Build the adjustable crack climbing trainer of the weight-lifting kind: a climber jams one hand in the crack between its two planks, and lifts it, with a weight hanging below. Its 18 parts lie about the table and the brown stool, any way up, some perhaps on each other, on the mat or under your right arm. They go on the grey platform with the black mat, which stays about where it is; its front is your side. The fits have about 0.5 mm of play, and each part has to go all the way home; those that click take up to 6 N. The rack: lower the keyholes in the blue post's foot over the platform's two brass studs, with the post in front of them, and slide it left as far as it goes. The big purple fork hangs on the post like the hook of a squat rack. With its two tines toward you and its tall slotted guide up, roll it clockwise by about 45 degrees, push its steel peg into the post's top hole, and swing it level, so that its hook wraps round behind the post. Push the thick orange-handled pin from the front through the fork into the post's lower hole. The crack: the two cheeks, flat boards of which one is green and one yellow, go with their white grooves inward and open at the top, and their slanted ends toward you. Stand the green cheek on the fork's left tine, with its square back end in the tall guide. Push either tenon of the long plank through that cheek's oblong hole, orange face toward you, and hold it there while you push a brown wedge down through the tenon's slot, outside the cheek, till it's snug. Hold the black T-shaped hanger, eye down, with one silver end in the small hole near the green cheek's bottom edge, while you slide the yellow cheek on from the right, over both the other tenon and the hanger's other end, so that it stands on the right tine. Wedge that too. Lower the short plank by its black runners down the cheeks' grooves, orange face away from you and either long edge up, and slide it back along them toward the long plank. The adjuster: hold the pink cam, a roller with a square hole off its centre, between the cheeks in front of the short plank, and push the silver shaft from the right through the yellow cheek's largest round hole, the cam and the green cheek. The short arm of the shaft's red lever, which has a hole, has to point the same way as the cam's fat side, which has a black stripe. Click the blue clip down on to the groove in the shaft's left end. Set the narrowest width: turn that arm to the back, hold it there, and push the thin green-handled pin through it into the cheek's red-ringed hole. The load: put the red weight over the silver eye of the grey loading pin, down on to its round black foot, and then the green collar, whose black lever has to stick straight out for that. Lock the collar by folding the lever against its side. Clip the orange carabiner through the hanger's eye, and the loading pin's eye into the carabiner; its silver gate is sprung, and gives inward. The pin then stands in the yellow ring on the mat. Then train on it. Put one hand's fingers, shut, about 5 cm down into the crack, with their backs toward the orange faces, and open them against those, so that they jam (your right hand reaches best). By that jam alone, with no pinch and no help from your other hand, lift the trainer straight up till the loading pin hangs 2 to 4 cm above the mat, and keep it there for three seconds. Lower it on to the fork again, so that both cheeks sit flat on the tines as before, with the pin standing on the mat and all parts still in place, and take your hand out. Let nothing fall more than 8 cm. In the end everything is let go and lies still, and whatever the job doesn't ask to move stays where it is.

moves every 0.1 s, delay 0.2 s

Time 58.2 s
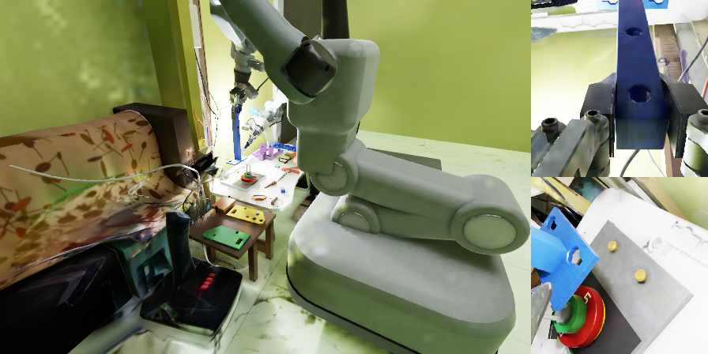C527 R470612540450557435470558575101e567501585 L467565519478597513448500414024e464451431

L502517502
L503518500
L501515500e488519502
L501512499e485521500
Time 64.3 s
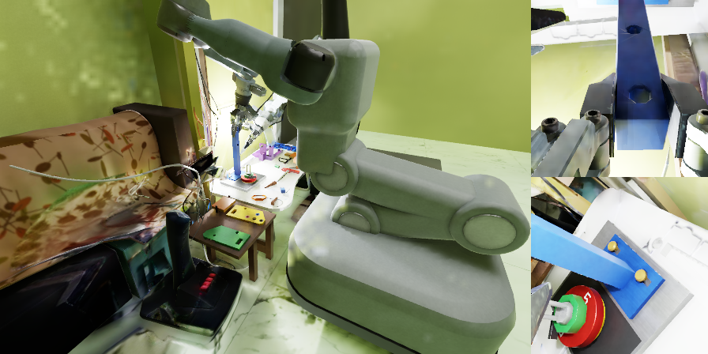C527 R470612540450557435470558575101e567501585 L466584521476596515448500415024e448478434

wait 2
R501510492499501494460 L500501500500500500514
R501521483497501489460 L500501500500500500513
R501526478496501487460 L502495499500500500511
R501527480496501486460 L503489498
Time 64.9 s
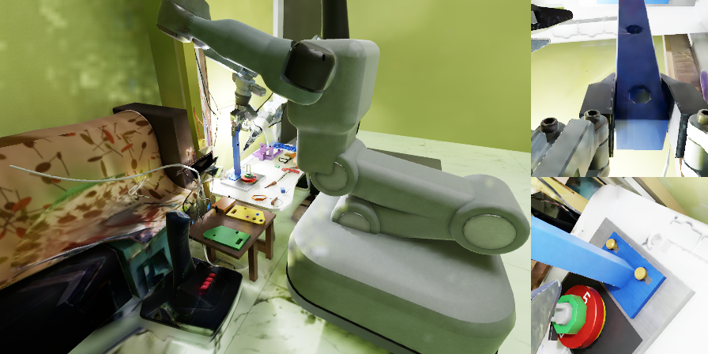C527 R470615538452559435474561575082e565501584 L466584521476596516448501414028e448478434

R501516489498501492460 L502490498
R500514491498501493460 L503485497
R500516490498501492468 L505481495
R500517487498500492481 L505479497
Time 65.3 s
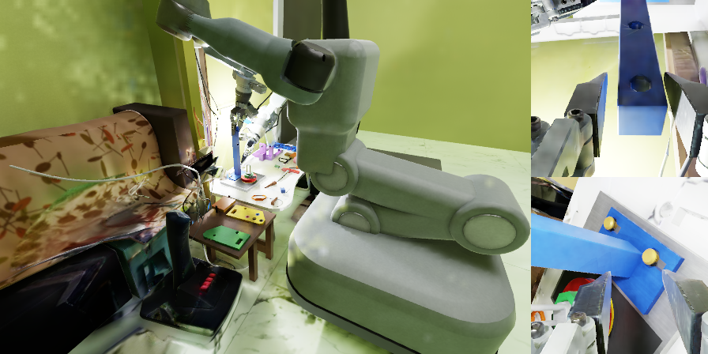C527 R470623531461563433485568572026e555504583 L467581521476596516449501414035e448477433

R500510494499501495496 L504488497
R501504499 L503490497
L503490496e506487498
L503489497e507485499
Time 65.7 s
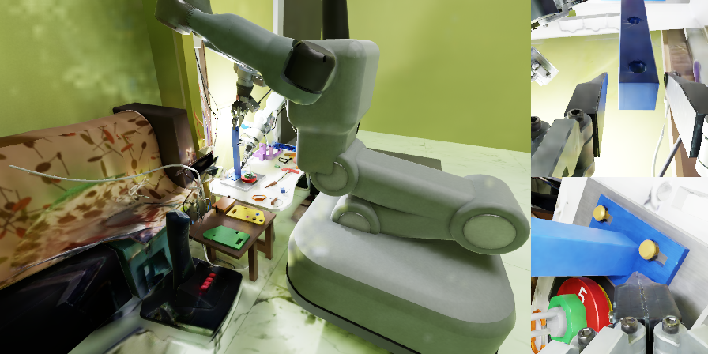C527 R471628527466564432492570571000e550507582 L468575520476596516449501414035e449474432

L501491498
L502494498
L503494498
L503493497
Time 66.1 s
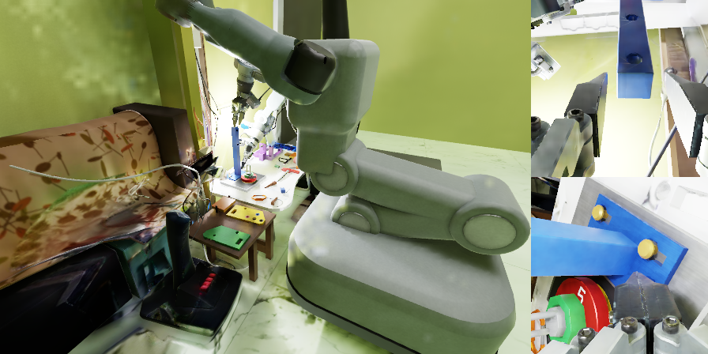C527 R471628527466565432492570571000e550507582 L469571520476596516449501414035e450470431

L503493497
L501495498e506489500
L501497498e506490501
hold
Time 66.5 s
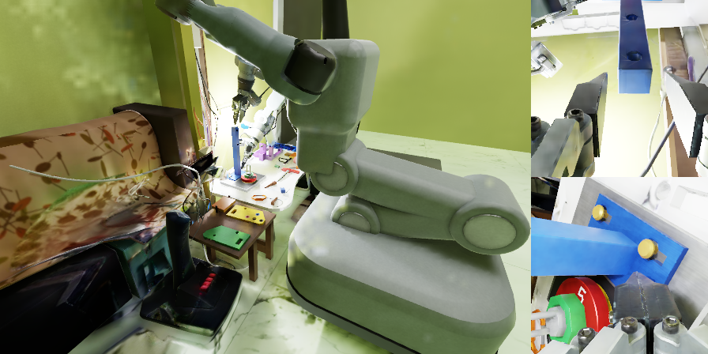C527 R471628527466565432492570571000e550507582 L470569519476596516449501414035e451469430

hold
hold
hold
hold
hold
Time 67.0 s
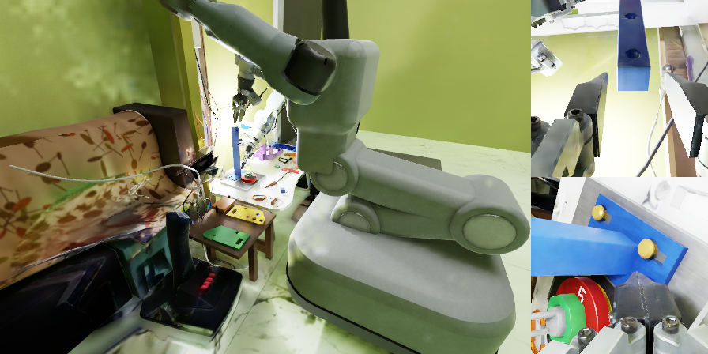C527 R471628527466565432492570571000e550507582 L470569519476596516449501414035e452466430

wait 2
R498500496
R496500492
R495499489
R495499488
R497500492
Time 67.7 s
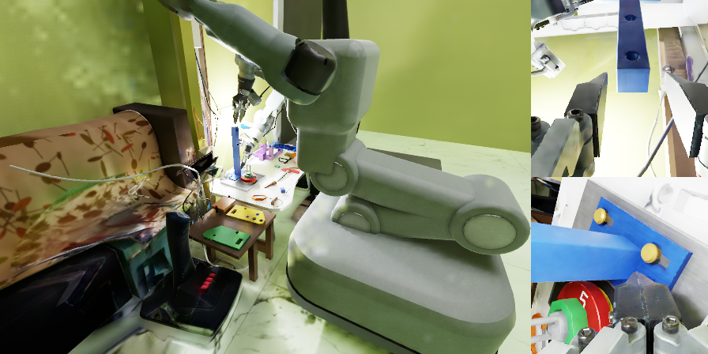C527 R470628526465565432493570571000e550507582 L470569519476596516448501414035e452466430

R499500496
R499501496
R498501494
R497500493
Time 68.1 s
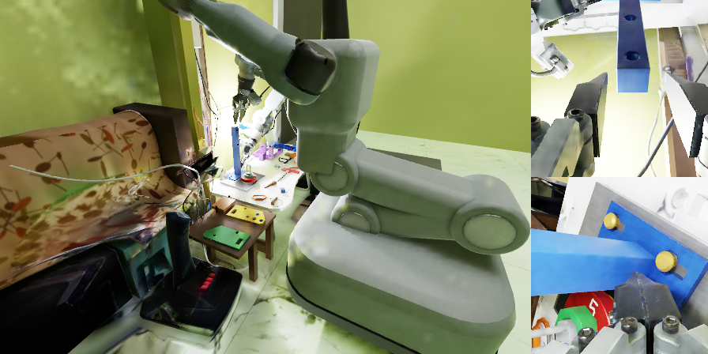C527 R469627524465565432492570571000e549507581 L470569519476596516448501414035e452466430

R497500494
R497500493
R497500493
R497500493
